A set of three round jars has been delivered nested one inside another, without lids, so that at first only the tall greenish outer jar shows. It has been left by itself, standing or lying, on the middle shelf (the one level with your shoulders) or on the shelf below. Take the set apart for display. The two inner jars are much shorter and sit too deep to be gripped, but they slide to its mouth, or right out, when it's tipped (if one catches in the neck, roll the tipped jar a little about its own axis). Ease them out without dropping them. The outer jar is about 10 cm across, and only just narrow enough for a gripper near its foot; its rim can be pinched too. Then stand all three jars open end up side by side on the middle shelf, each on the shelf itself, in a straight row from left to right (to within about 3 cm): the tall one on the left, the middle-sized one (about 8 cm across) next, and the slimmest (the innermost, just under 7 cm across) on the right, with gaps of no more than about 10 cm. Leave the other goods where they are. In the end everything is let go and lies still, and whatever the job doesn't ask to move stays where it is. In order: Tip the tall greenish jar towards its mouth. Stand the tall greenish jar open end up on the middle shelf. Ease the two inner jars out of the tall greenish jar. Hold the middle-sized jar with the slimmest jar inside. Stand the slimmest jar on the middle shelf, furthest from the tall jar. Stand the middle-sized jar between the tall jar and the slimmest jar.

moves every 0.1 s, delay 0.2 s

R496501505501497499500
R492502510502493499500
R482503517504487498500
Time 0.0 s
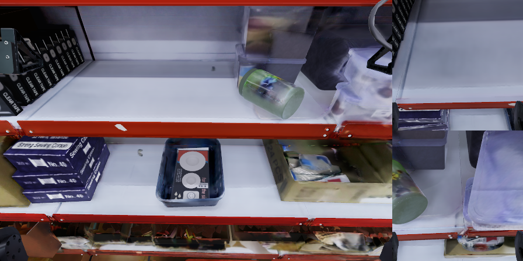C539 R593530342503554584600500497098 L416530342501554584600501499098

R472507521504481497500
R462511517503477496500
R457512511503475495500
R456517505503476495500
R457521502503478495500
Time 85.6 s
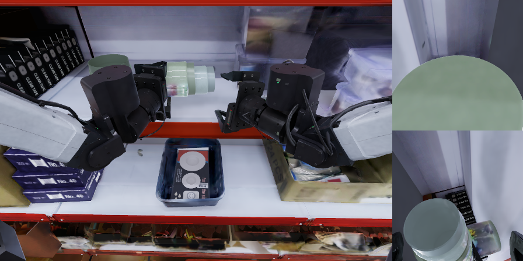C539 R516552359450513585490597480091 L483549366525497597498400497081

R494499485505504489500 L499522498495501501490
R496497487505505490500 L499522498496501502490
R500495491505505493500 L499522498496501502490
R501493494504504495500 L499518498496501502490
R500492495504504496500 L499509498
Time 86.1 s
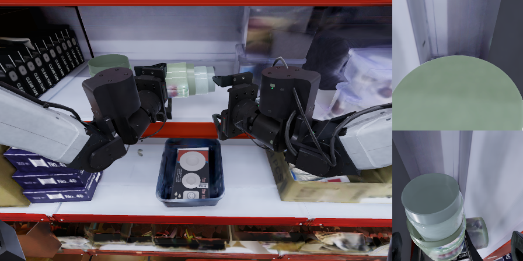C539 R512552353452514586503599486092 L483551366525498597496400499081

R498492494503503496500 L500503499
R497491494503503497500 L500502499
R496490495504503497500
R497488497504503499500
R499488499503503499500
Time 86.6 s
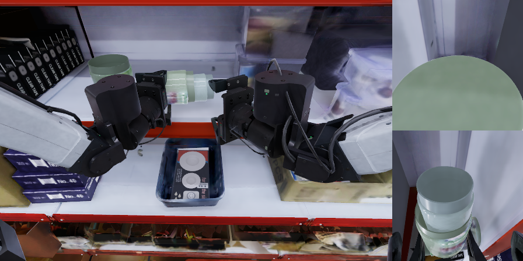C539 R510553351454516587510599488092 L483555365525501597497400501081

R500488501503503500500
R499488501502502501500
R499488500502502501500
R499488500502502502500
R499490500
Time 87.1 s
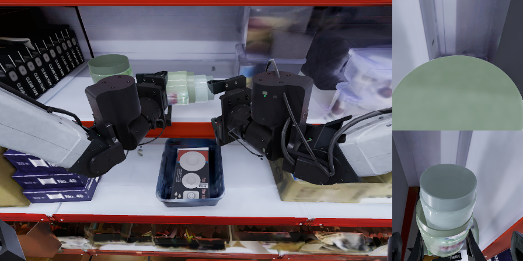C539 R510553350455515588512599489092 L483555365526501597497400502081

R500493500
R500495500
R501496500
R500497500
R500498500
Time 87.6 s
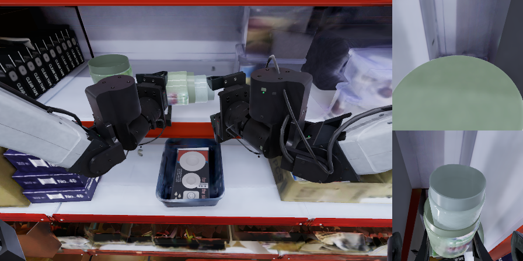C539 R509551350457514589511599490092 L483555365526501597497400502081

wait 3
R498501507500499501500
R495503515500499503500
R490507526500499504500
R487516536498499504500
R486520536496499502500
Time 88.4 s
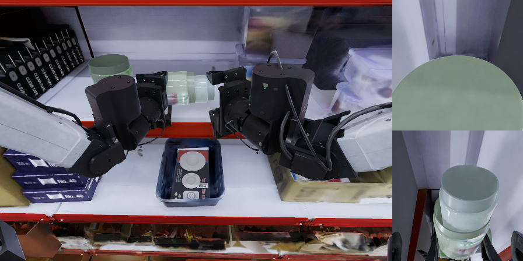C539 R509548352457510590507599493092 L483555365526501597497400502080

R484517532496498501500
R486512525497497501500
R489511520498498501500
R494512513498498501500
R497512508497498500500
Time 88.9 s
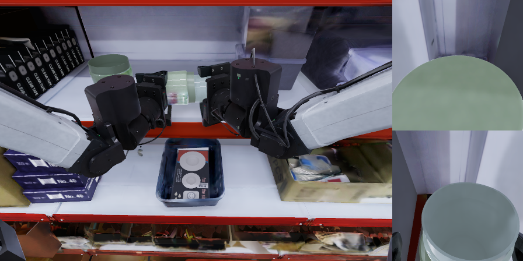C539 R504551365457509590505600492092 L483555365526501597497400502080

R499512505497499500460
R499511505497499500460
R500512505497499500460
R500512505497499500460
R500511504498500500460
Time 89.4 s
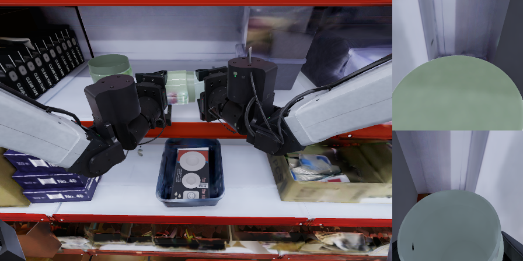C539 R502551366456509589504600492069 L483555365526501597497400502080

R501510503498500499460
R502508502 L502498501
R502507502 L502498501
R505506501 L499498500
R509506501 L496498500
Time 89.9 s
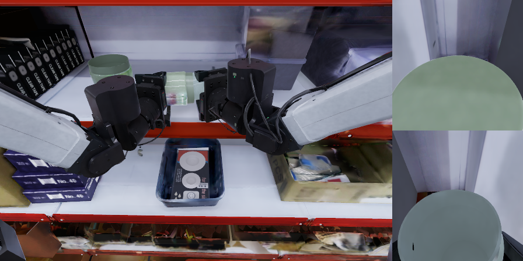C539 R502552367454509588503600491069 L482555365525502597497400502080

R516505502 L491499499
R523505502 L487499497
R530504502499503498490 L483499497
R534501501500504498490 L482496497
R530498499502503495490 L485493497
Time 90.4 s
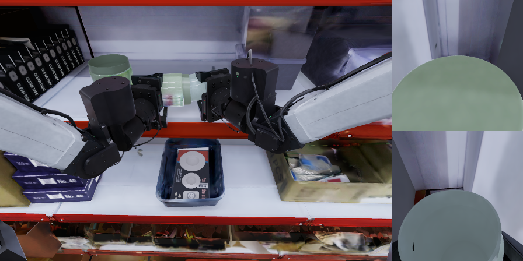C539 R503553368452511587503599489069 L479556365525503597498400503080

R525498498503502491490 L488492496
R519500497505500484490 L493492495
R517503498506499478490 L495492495
R511497496509497475490 L497498497
R507489495511495475490 L497506499
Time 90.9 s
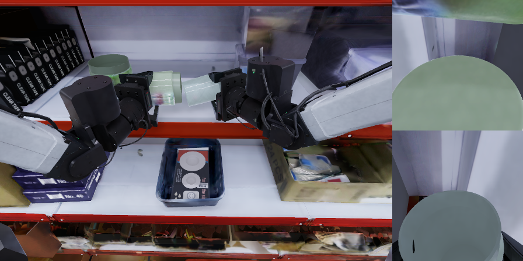C539 R512555370455516588513598489068 L474553363526500596496400501080

R505483496512493476490 L497508500
R503479497513493476490 L497508500
R501475499514492477490 L497507500
R500472499515492477490 L497507500
R502475500514492476490 L497506500
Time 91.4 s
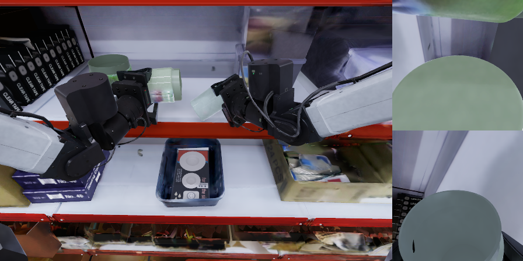C539 R515561371458528586549587495068 L474552363527499596496400501080

R503478500513493475490 L498503500
R504481500513493474490 L498502501
R504483500512493474490 L498501501
R506485500512494473490
R507486500511495473490
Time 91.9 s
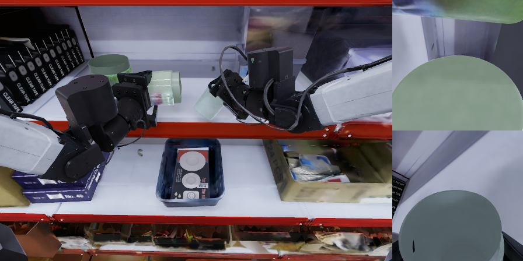C539 R515559371459533585573567510068 L474554363527501596497400502080

R509487501511495473490
R510489501511496472490
R511491502511496472490
R511492502511497472490
R511494502511497472490
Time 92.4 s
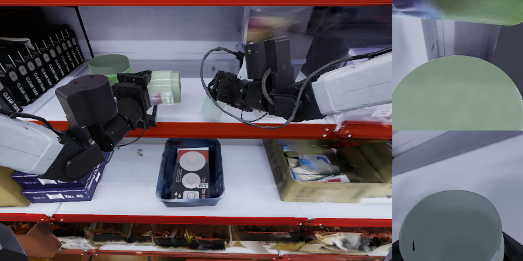C539 R516559372463538585589539522068 L474554363527501596497400502080

R510495503511497472490
R508495502509497476490
R506495502508497480490
R504495501505498486490
R502495500504500491490
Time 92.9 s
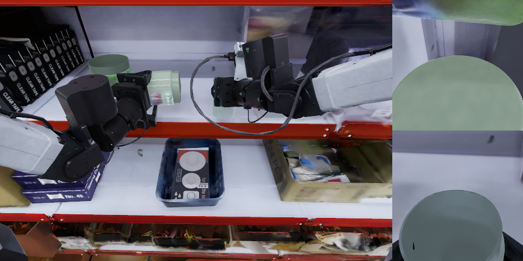C539 R519560373469540586595510529068 L474554363527501596497400502080

R502495500503501495490
R501496500502501497490
R500496499
R500496499
R500496499
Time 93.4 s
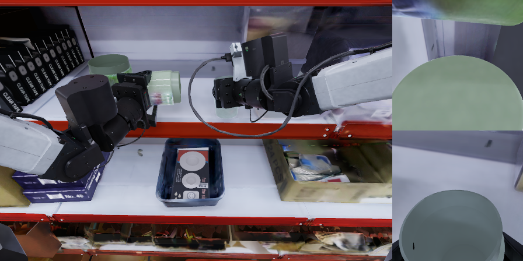C539 R520560374471540587595501531068 L474554363527501596497400502080

R499496499
R499496499
R499496499
R498496499
R498497499
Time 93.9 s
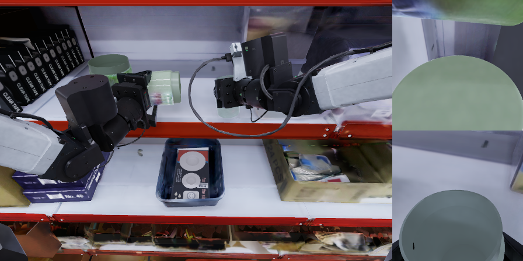C539 R521560374473540588596499530068 L474554363527501596497400502080

R498497499
R498500499
R498503499
R499507499
R499511499
R500514498
R501517497
R501518496498499499525
R501517496498499499525
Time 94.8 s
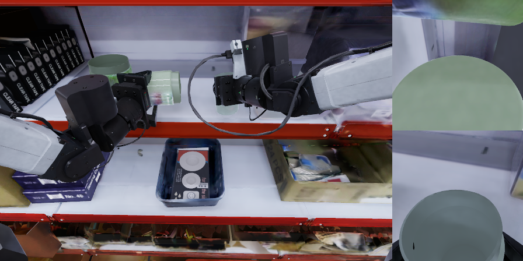C539 R520558375473537589596500529068 L474554363527501596497400502080

R501517496497499498520
R502518496497499498500
R501515496497499499500
R500510497
R501500494
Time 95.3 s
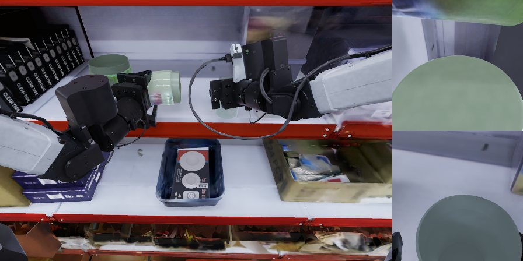C539 R520561374473538588596499530091 L474554363527501596497400502080

R502494490
R506487477500500501507
R510477466501500502507
R509471473503501503500
R510473473504503506500
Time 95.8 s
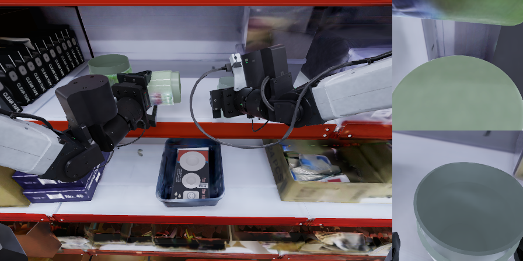C539 R522564367472543586595497532098 L474554363527501596497400502080

R510483467501504508500
R509489473500504507500
R501485486499505514500
R494488494497507520500
R487490495495507525500
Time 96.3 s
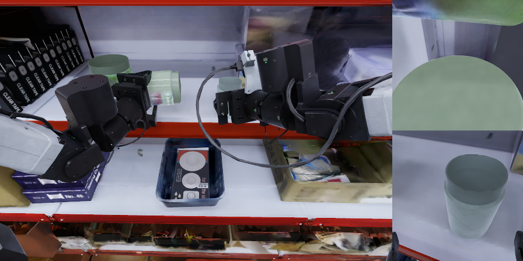C539 R523558357470540586595501532098 L474554363527501596497400502080

R484490496494507528500
R483492497493508529500
R482494497492508529500
R482492497492508530500
R482490498493508530500
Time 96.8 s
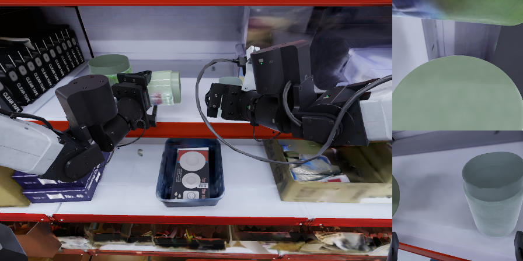C539 R515557354463537585591532526098 L474554363527501596497400502080

R482489499493508531500
R483491498492508530500
R483492498492508530500
R483491498492508530500
R483492498492507529500
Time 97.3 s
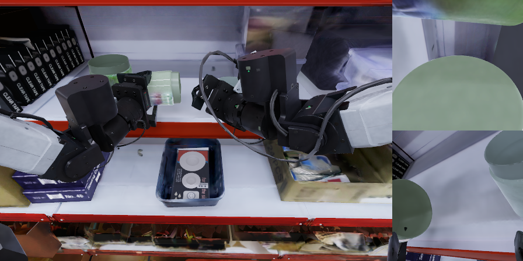C539 R508555353457530585577561517098 L474554363527501596497400502080

R484492498491507529500
R484491498491507529500
R483490499492508530500
R482488499492508530500
R484488500492508528500
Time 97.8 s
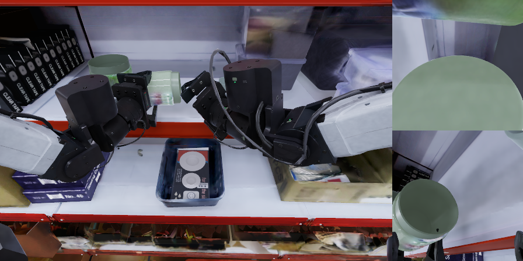C539 R500554351453523585553584506098 L474554363527501596497400502080

R489485502494507523500
R490482503496506521500
R490481503497505519500
R489482503497505518500
R490483503497505517500
